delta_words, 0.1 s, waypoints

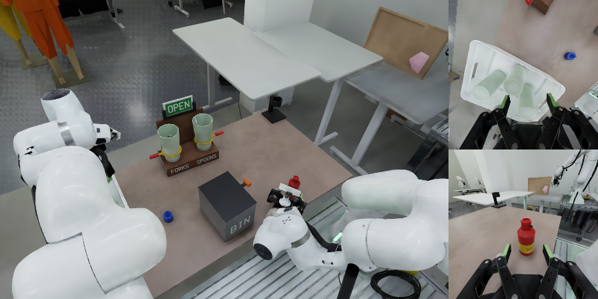R 282 931 662, 45 27 85, 88 0 -47, 74. L -430 760 601, 1 100 0, 90 0 -43, 83. Camera 982, 1 72 70, 100 -1 0

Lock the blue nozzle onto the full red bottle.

R right 3 down 4 away 8 tipaway 0 open 1 L right 42 down 16 near 6 ccw 3
